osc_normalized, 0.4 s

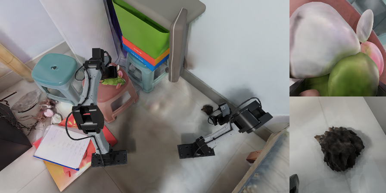R 231 -474 69, 65 28 -71, 38 -93 -2, 98. L 458 210 316, 41 -18 -89, -5 -98 17, 67. Camera -105 41 1089, 45 -3 -89, -9 -100 -2

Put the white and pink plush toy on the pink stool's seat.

[0.000, 0.000, 0.000, 0.000, 0.000, 0.000, -0.99, 0.006, 0.003, 0.012, 0.009, 0.007, -0.012, -0.92]
